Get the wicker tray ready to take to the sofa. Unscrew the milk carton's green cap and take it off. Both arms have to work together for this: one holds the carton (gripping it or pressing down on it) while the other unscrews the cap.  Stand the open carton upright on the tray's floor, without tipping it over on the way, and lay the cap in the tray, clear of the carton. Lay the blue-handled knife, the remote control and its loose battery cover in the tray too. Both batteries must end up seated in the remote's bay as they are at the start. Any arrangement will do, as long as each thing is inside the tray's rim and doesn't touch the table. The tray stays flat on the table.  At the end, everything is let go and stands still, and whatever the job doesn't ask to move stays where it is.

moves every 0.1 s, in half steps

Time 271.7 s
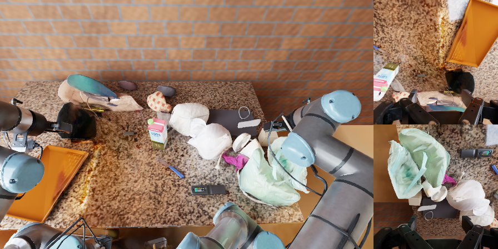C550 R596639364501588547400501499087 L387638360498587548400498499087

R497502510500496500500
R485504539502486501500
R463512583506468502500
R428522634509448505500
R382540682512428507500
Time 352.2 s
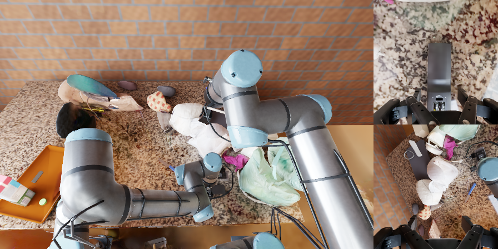C550 R525615372488585552464545418087 L535742343500600500507500400075

L498514499
L498508499500498500481
L498506499500498500481
L497504500499498502460
L497502500499498502460
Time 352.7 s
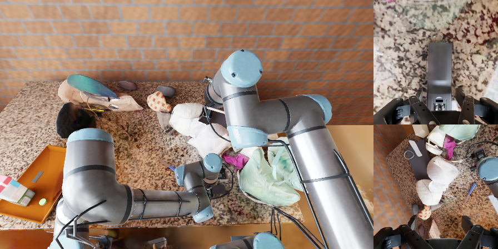C550 R525615372488585552464545418087 L535744343500600500507500400068

L497502500499500502460
L497500500500500500460
L500500500500500500460
L500500500500500500460
L500500500500500500460
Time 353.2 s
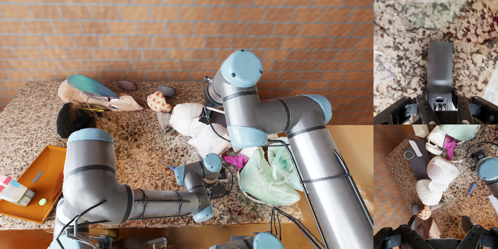C550 R525615372488585552464545418087 L535744343499600500508500400049

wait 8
L500494500
L500488500
L500484500
L500478500
L495474496
L488472493
L481470488
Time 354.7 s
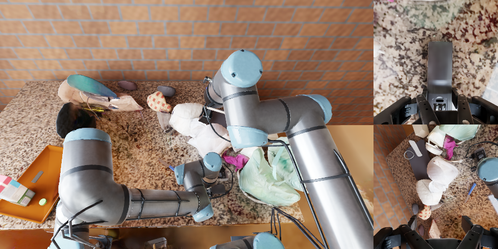C550 R525615372488585552464545418087 L534741342499600500508500400049

L474472485
L474472482
L471472482
L471470482
L471470482
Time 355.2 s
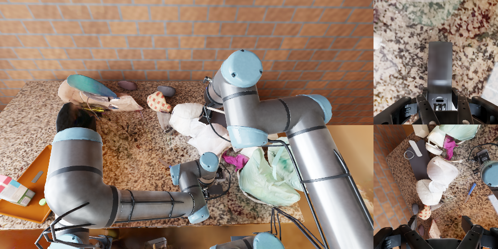C550 R525615372488585552464545418087 L530737340499600500508500400049

L471470482
L471470482
L472472481
L470472479
L478478486
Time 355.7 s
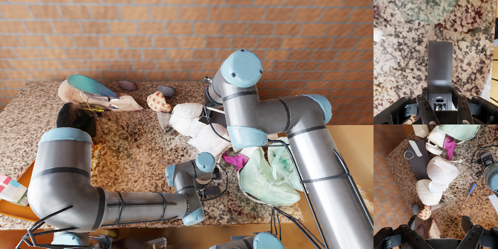C550 R525615372488585552464545418087 L526733337499600500508500400049

L485484490
L492490494
L495494496
L497496498
hold
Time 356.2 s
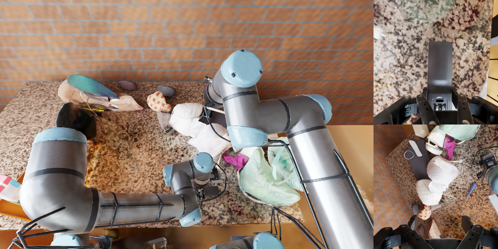C550 R525615372488585552464545418087 L524732336499600500508500400049

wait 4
L498500506
L486500524500496500490
L465500554500490500490
L440500590500484500490
L407500625500476500490
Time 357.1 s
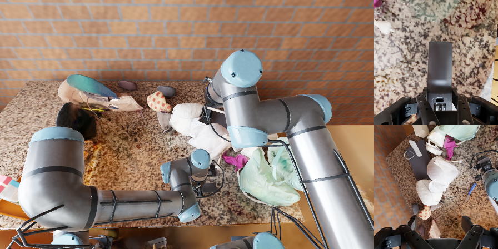C550 R525615372488585552464545418087 L521732342499600500511500401049

L372500656500468500490
L337500682500462500490
L299500698500456500490
L335500655500464500490
L306500660500460500490
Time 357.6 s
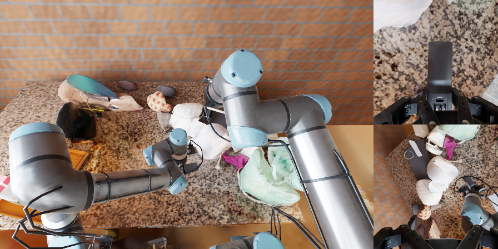C550 R525615372488585552464545418087 L497732367499600500530500405049

L273500660500456500490
L313500625500464500490
L269500629500458500490
L230500624501454498490
L277500597501462498490
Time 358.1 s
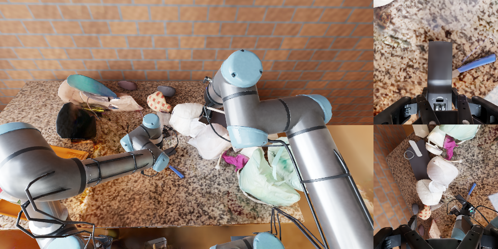C550 R525615372488585552464545418087 L469732386499600499547500412049

L235500592501456498490
L302500561500468500490
L256500555500460500490
L212500543500454500490
L259500529500462500490
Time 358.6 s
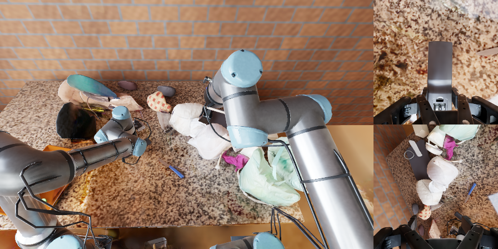C550 R525615372488585552464545418087 L428732399500600500567500425049

L221500512500456500490
L294500503500468500490
L257500485500462500490
L226500463500456500490
L275500466500464500490
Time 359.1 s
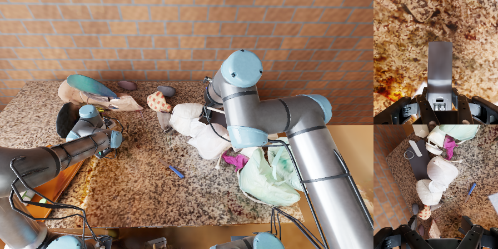C550 R525615372488585552464545418087 L391732399500600499580500441049

L252500443500458500490
L246500422500456500490
L298500433500466500490
L289500416500464500490
L295500402500464500490
